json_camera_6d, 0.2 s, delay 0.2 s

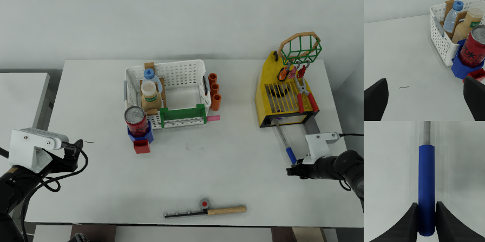R 346 141 821, -13 17 98, 98 -12 15, 16. L -277 48 639, 19 -46 87, 97 19 -12, 76. Camera 854, -3 -44 -90
{"right": {"position": [0.346, 0.141, 0.821], "rotation": [-0.138, -0.979, 0.148, 0.982, -0.115, 0.152], "gripper": 0.016}, "left": {"position": [-0.277, 0.048, 0.639], "rotation": [0.110, -0.866, -0.487, 0.975, 0.190, -0.117], "gripper": 0.076}}

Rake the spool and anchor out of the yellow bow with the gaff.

{"right": {"position": [0.346, 0.157, 0.815], "rotation": [-0.143, -0.980, 0.137, 0.979, -0.120, 0.163], "gripper": 0.000}, "left": {"position": [-0.277, 0.048, 0.639], "rotation": [0.111, -0.866, -0.487, 0.975, 0.190, -0.117], "gripper": 0.076}}
